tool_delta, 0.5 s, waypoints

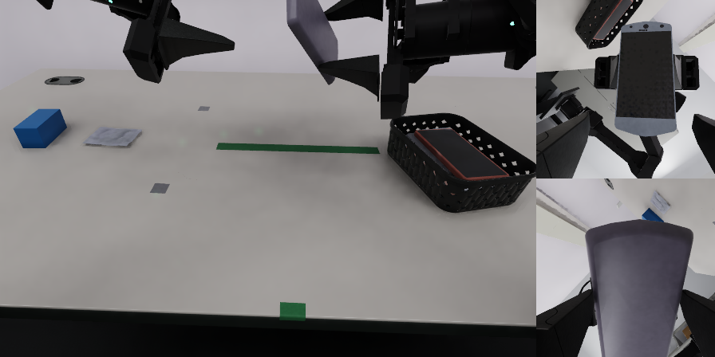R 77 99 424, -94 18 29, -9 69 -72, 69. L -39 63 400, 97 23 -5, 20 -69 69, 79. Camera 302, 0 59 81, 100 -1 0

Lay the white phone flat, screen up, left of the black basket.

R498499503502500502489 L482506521491494495501
